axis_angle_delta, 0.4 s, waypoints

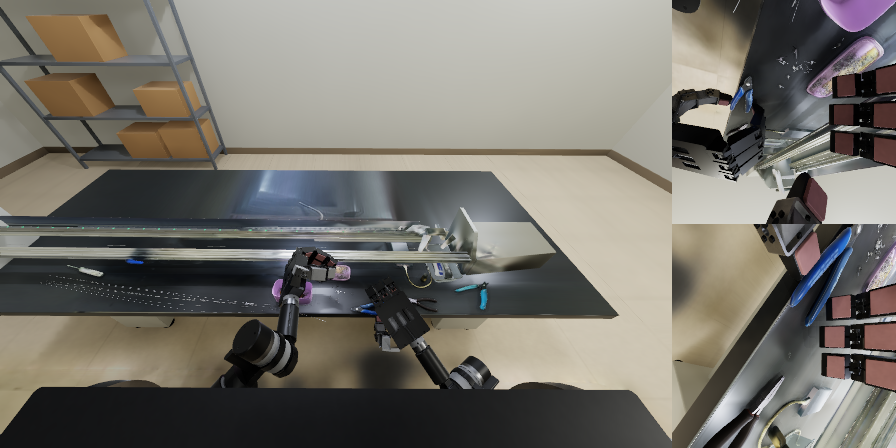R 482 -155 8, 31 84 -45, 95 -25 18, 51, tips -25 92 159, -22 144 171, -31 165 146, -30 184 120. L 541 12 166, 61 -68 41, -61 -6 79, 58, tips -23 -99 156, -24 -156 169, -29 -179 145, -28 -197 117. Base. Camera 110 0 801, 71 0 -70, 0 -100 0

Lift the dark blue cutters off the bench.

right position: 0.0 0.1 0.0; rotation: -0.05 0.99 0.09 0.8; gripper: 6.0; index: 0.3 0.6 0.6; middle: 0.4 0.8 0.7; ring: 0.4 0.9 0.7
left position: 0.0 0.0 0.0; gripper: 5.6; thumb: 0.0 0.0 0.1; index: 0.0 0.0 0.0; middle: 0.0 0.1 0.0; ring: 0.0 0.1 0.0
base: 0.0 0.0 0.0
